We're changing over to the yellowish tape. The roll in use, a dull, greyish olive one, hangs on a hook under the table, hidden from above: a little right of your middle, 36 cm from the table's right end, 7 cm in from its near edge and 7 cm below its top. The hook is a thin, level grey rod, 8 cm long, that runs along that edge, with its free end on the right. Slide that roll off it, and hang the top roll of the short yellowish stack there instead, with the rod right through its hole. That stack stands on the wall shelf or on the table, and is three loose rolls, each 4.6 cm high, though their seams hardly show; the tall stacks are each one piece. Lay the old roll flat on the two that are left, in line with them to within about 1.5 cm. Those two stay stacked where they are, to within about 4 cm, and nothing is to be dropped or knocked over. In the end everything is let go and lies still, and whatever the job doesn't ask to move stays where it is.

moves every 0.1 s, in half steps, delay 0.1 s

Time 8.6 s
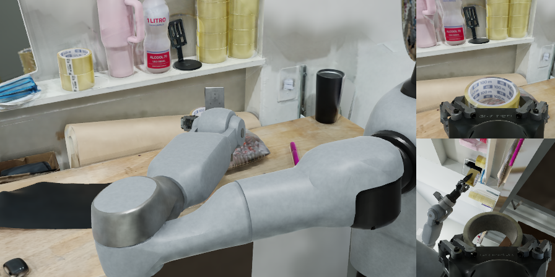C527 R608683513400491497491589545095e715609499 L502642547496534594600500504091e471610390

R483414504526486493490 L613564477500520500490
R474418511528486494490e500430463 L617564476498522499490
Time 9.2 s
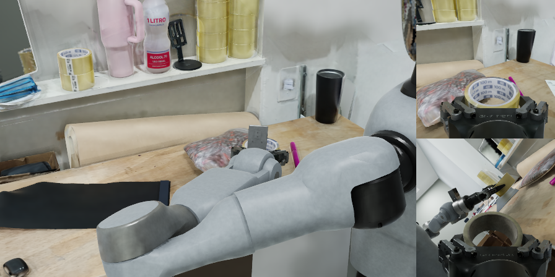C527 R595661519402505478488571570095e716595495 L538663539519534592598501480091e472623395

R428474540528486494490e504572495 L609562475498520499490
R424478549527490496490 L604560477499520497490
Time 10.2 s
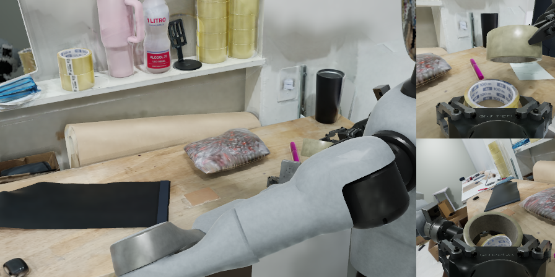C527 R557657537410527465476537590095e705611535 L556678535530534589595499469101e474633400

R416510501526486493490 L492492473
R415512496526488493490 L487484452
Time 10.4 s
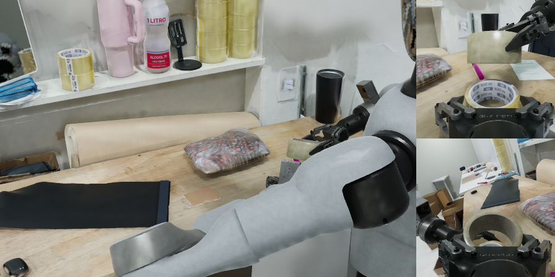C527 R549658537413533464473529592095e698607547 L555677533529534589595500469101e474631397

R416518488525488493490 L482474426
R417520482524486494490 L478466409
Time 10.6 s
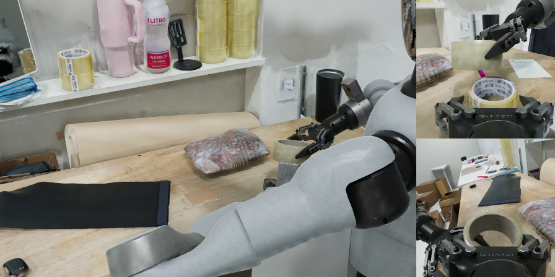C527 R540660536415539463470521593095e689603558 L552675527529534589595500469101e475627388

R420524479524486494490 L468462403e541430361
R421526477525488493490 L465460404e559420360
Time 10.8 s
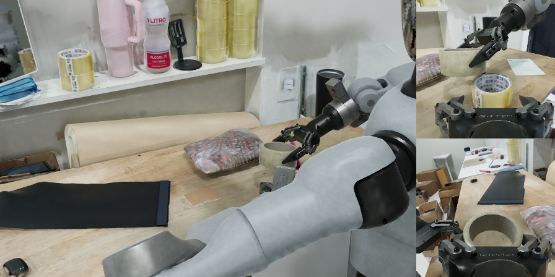C527 R530664533419545463465512593095e674596569 L548670514530534589595499469101e480617370

R419524476524488494490 L439468421497492501500
R419524476524488494490 L419474439495484502500
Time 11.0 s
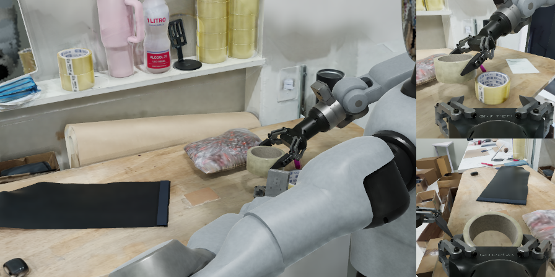C527 R524665531421549463462507592095e665593573 L543668507527535590596499471101e485611361

R421536477517492496490 L404480461493480501500
R422548473510496497490 L396486475493480501500
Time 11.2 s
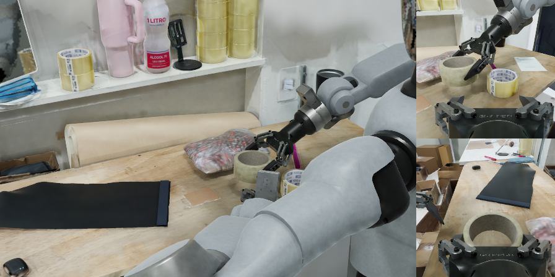C527 R516669528423552464459501591095e652591578 L533666503521537590598499478101e491603353

R447556481 L395492482492482503500
R468552489e435510511 L395496482492480503500
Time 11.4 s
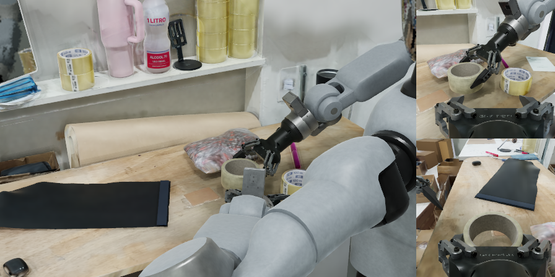C527 R510674525423553464458501591095e642591580 L522664501515540591599499485101e496599349

R484538502e465508505 L422496486495484502500
R494526504 L445500491497490501500
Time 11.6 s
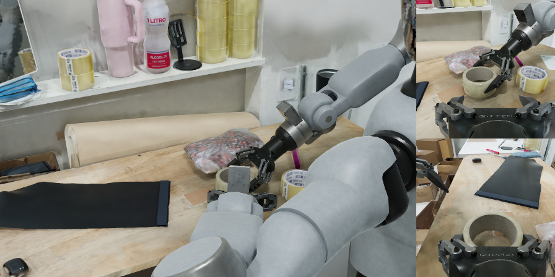C527 R508679524424553464458501591095e638592581 L513664499508542591600499492101e499597346

R497510507502500501514 L474500496
R498504506502500501508 L488502497
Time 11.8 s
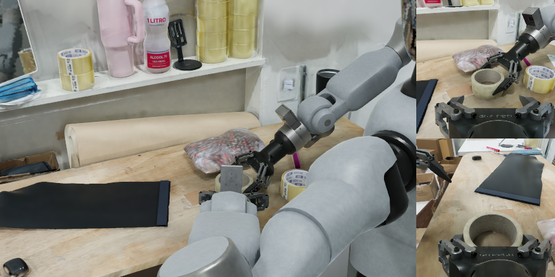C527 R508680525424553464458501591095e637592581 L511664499507542591600499493101e500597345

R497500507502502501507
R498500506
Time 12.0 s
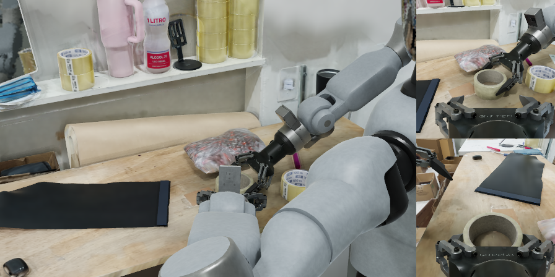C527 R508680525423553464458500591101e637592581 L511664499507542591600499493101e500597345

R499500504
R499500504
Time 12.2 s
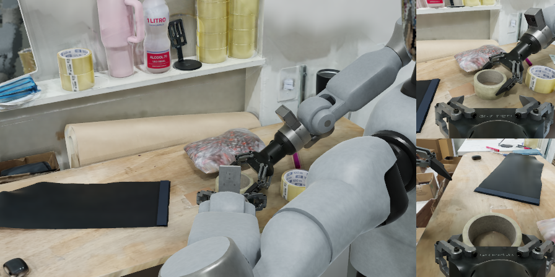C527 R508680525423553464458500591101e637592581 L511664499507542591600499493101e500597345

R499500504
R499500504
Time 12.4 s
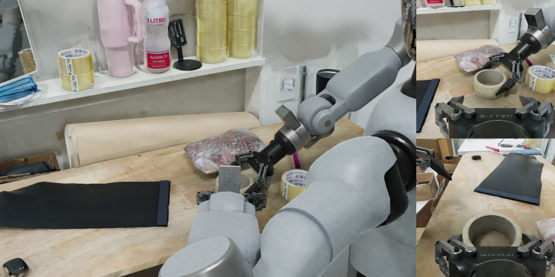C527 R508680525423553465458500591101e637592581 L511664499507542591600499493101e500597345

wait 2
R517488511
R534474518
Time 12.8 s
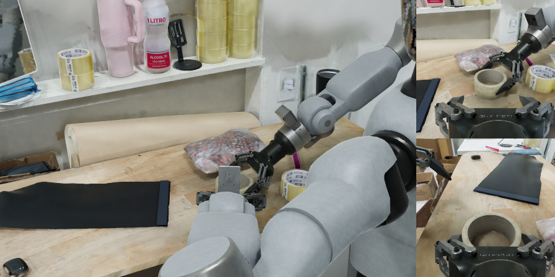C527 R509679526423554465458500591101e640592581 L510664499507542591600499493101e500597345

R562458529
R581444535
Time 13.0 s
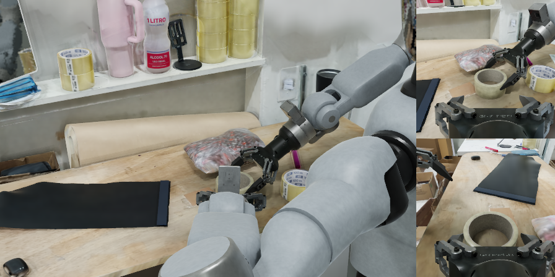C527 R515676528424554465458500591101e648591579 L510664499507542591600499493101e500597345

R592442539 L500504511
R594442536 L501508520
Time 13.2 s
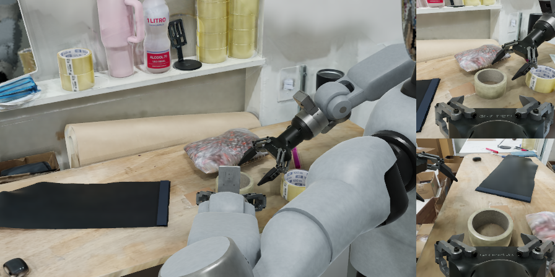C527 R524670533424554465458499591101e662591574 L510664499507542591600499493101e499597346

R602462524497506503500 L502512527
R610480512498512506500 L502514527
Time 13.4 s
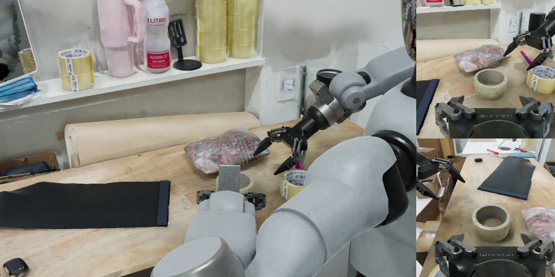C527 R535666536423554466459499591101e678596566 L511665502507542591600500493101e496599349

R614498494496514505500 L502514527
R613502487496514505500 L502516527
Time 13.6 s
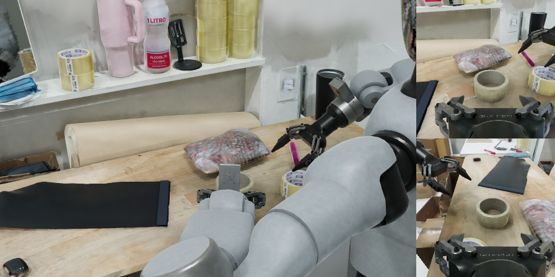C527 R550667536421553470464499593101e697609548 L511667506507542591600500493101e492602352

R606504489496514505500 L504516527
R600506493496516505500 L504516527
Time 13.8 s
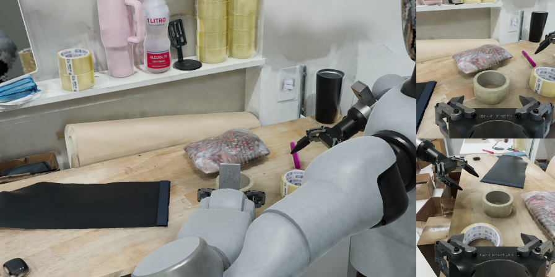C527 R559667535419552472467499594101e705616534 L511668508507542591600500493101e490604354

R575506496497512503500 L503514525
R553504496497508501500 L502514522
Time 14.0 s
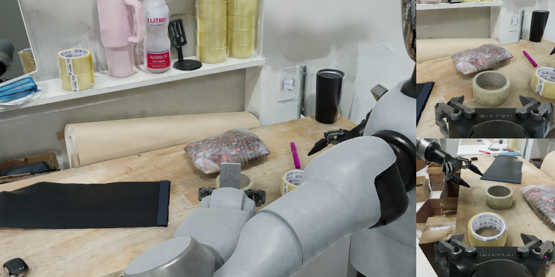C527 R567668535417551475471500596101e710619520 L511669511507542591600500493101e488606357

R525500497 L501510513
R508500497 L501506503
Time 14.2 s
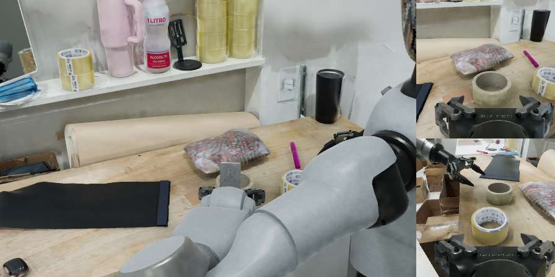C527 R570668535417551476473500596101e712619514 L511670512507542591600500493101e486608359

hold
hold
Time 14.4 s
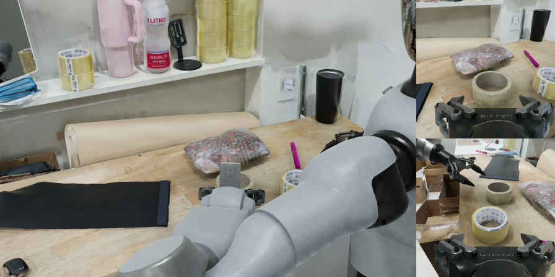C527 R570669534417551477473500596101e712619514 L511670513507542591600499493101e486609360

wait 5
R481510494 L503508520
R463522490 L504518538
R446532478 L508530555
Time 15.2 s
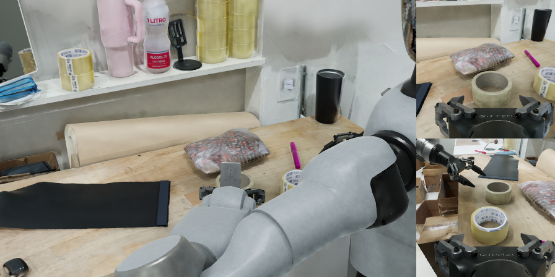C527 R567670534417551477473500596101e711619518 L512672516507541591600499493101e483611364

R437536475 L504536564
R440536473 L506532561
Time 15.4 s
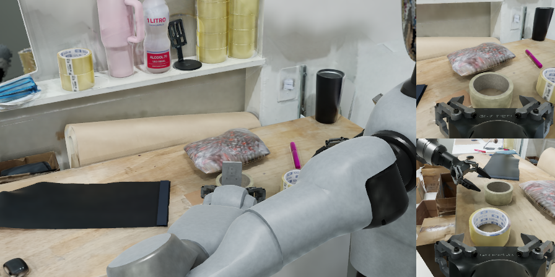C527 R560674532417550477474500596101e708617528 L513675523507541591600499493101e480616371

R446534478 L502530555
R457530483e452474588 L502526544
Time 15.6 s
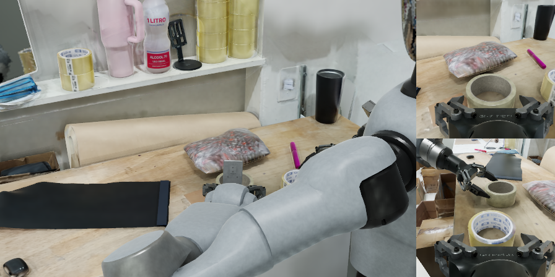C527 R554677530416550477474500596101e703615538 L514678529507541591600499493101e477620377

R467526487e451466579 L498522536
R483514495500500500476 L497512518499500502477
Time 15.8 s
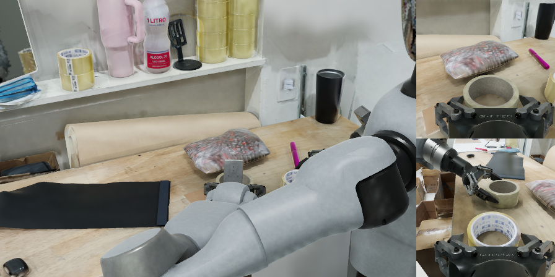C527 R550679528416550477473500596101e699612546 L514680532507542591600499493101e476622381

R496510499501498498476 L497506507499500502477e503514503
R499504502500500500483 L499500502500500500483e503510497
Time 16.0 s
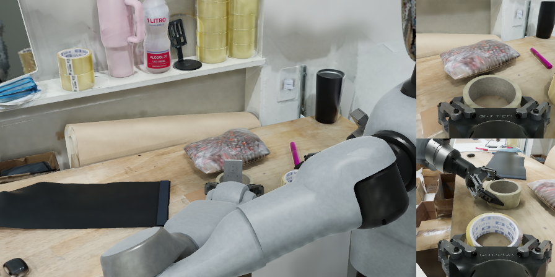C527 R550680528417550476472500596091e697611549 L514680533507542591600500493094e476623382

R499502502500500500488 L500500500498500499484
R501492503501500498488 L500488500498500499484
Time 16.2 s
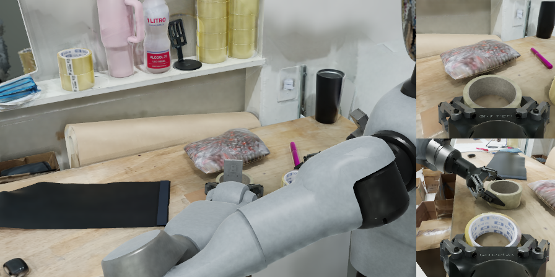C527 R550680528417550476472500596091e697611549 L514680533507542591600499493094e476624382

R501480503501500498488 L500478500500500500484
R497468501 L501466503
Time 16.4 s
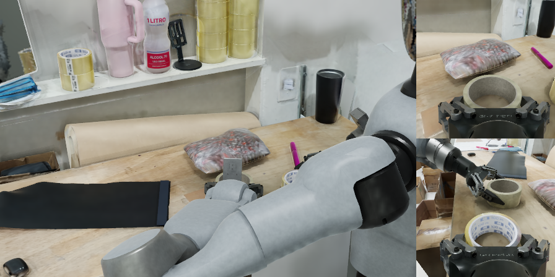C527 R550678528417551476472500596091e698612547 L513679533506543590600499493094e476623382

R496464500 L503460503
R497476501 L503470503
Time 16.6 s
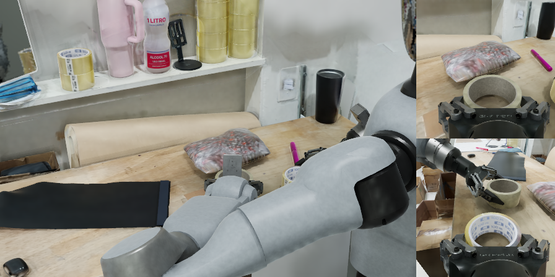C527 R550675528417551476472500596091e699613545 L513676533506543590600499493094e476622381

R497488501 L504486501
L502494501
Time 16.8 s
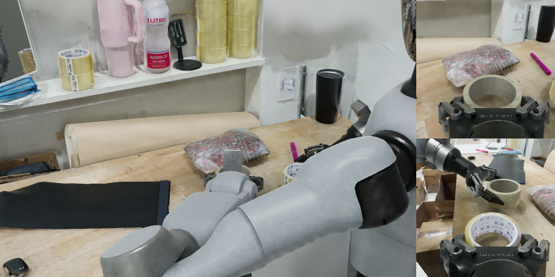C527 R550674528417551476472500596091e699614545 L513675533506542590600499493094e476622381

L502494501
L504494501
L504494501
L502496501
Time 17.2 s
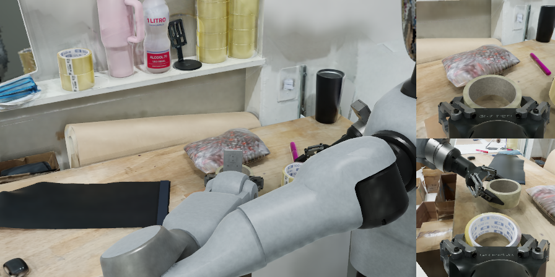C527 R550674528417551476472500596091e699614545 L513674533506542590600499493094e476622381

hold
hold
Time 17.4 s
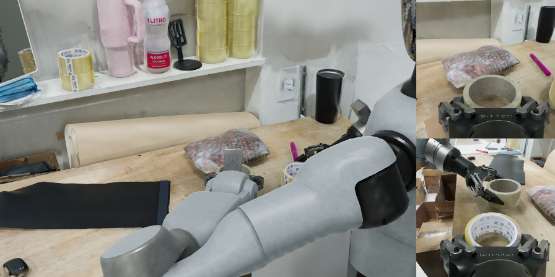C527 R550674528417550476472500596091e700615543 L513674533506542590600499493094e476622381

hold
R520496489491506505490 L486478503500496500490
R539492479482510508490 L473458504500492500490
R565486468467516513490 L454428507501488503490
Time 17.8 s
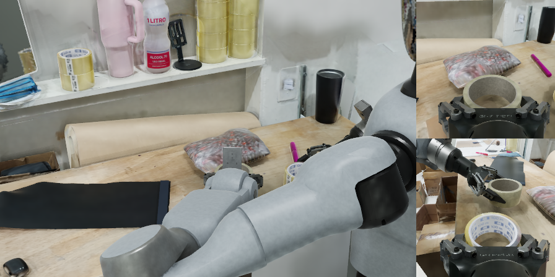C527 R555672525414544475476508597091e706619529 L510669534503543590600499497094e476620380

R581480464461520517490 L448416507501486503490
R592486464457524515490 L442410511504486501490
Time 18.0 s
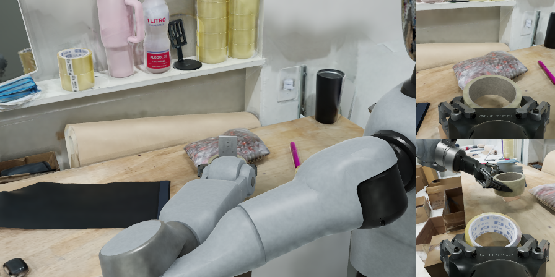C527 R561670521411537474480518596091e711620515 L505662534499543590600499501094e476618380

R593486462457524515490 L439416512502486501490
R592492464457524515490 L427422516501484503490e495494507
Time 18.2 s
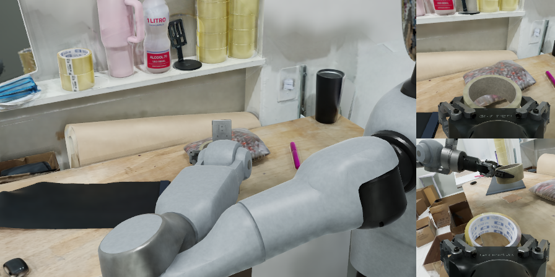C527 R571667517407527476485531594091e714615497 L500654535495543590600498506094e475616380

R591500466458524513490 L421426520501482503490e495496513
R585514470456522513490e487458389 L417436523502482501490
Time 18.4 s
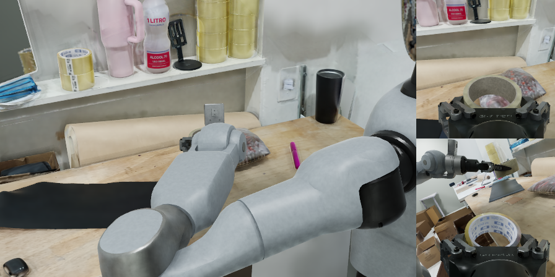C527 R579666513404518480490544589091e715610483 L492647537489543590599499512094e475615381

R580526474455522514490e482482411 L412436525504484501490
R567542484455524514490 L406442525502482501490
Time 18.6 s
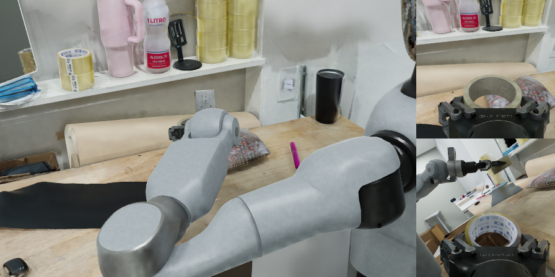C527 R587667510402509485492557581091e713607474 L485641539485542589598499517094e474615383

R562556486455522514490 L405442527499482502490
R551570492457522515490 L409442528499482502490
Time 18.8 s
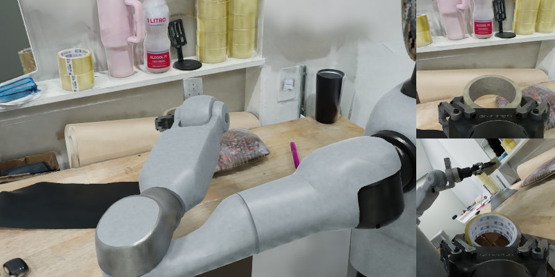C527 R593671508400501491494570572091e712609470 L476636542479543588597499523094e472614386

R544584498455522514490e486566481 L405442527502482501490
R533598503455522516490 L406442525502482501490e487470532
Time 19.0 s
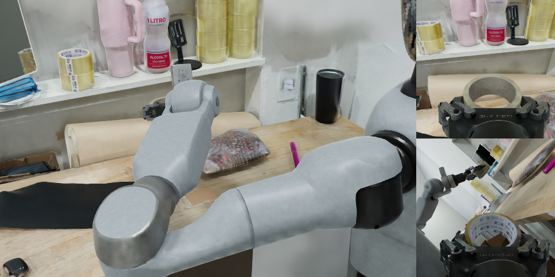C527 R598679509400494500495580560091e711615468 L467630544474543587596499529094e471612390

R527608507457522517490 L404442524500482500490e488462534
R519602512457520515490 L406444525500482500490
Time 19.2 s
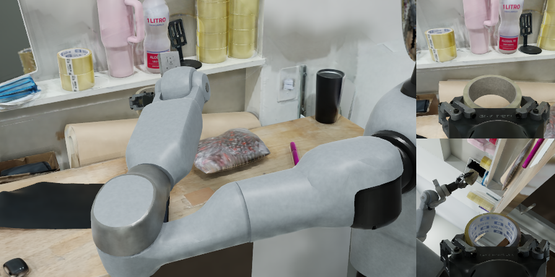C527 R600688510401488509493588547091e708624467 L459624547469542585594499534094e470609394

R512594518455520514490 L404448524500482500490
R490580537466522514490 L407446523502482501490
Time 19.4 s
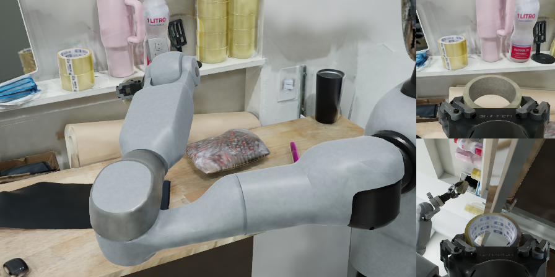C527 R601699513404484521491595531091e704635465 L448617550463543583591499541094e468606399

R468570554475526514490 L405440522502482501490e492456540
R439538577485526511490e460574499 L407444523500482500490e494448541
